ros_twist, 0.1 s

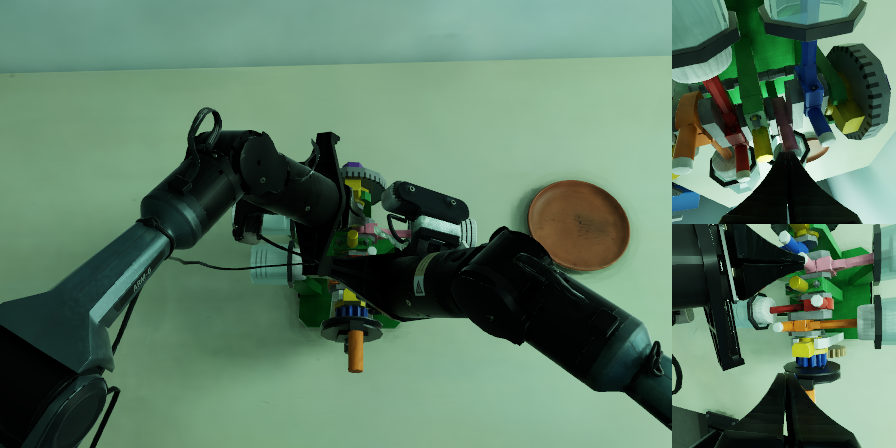R 251 -19 223, 30 42 -86, -10 -88 -47, 0. L 358 -5 175, 14 -52 -84, 97 -12 24, 0. Camera 18 12 855, 44 0 -90, -2 -100 -1

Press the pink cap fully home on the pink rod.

right_twist: {linear: {x: 0.097, y: -0.096, z: -0.055}, angular: {x: 0.15, y: 0.29, z: -0.21}}
right_gripper: {position: 0.000}
left_twist: {linear: {x: -0.003, y: -0.007, z: 0.007}, angular: {x: 0.20, y: -0.22, z: -0.35}}
left_gripper: {position: 0.000}
